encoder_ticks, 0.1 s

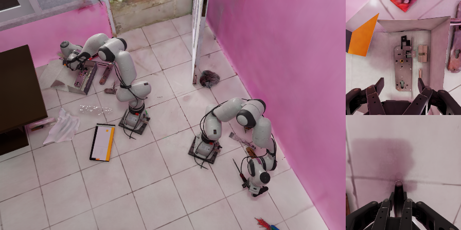R joints -66 26 -48 -140 36 143 -16, -205 -677 34, 9 12 -99, -77 64 1, 25. L joints 44 31 37 -112 -27 135 87, 115 911 120, 2 2 -100, 16 -99 -2, 79. Camera -909 -379 2214, 41 17 -90, 39 -92 1
1292,2342,1506,454,2460,3673,1872,25,2553,2397,2474,778,1742,3581,3037,79

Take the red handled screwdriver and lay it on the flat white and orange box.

1344,2269,1425,424,2380,3638,1919,0,2505,2323,2533,738,1811,3542,2975,80
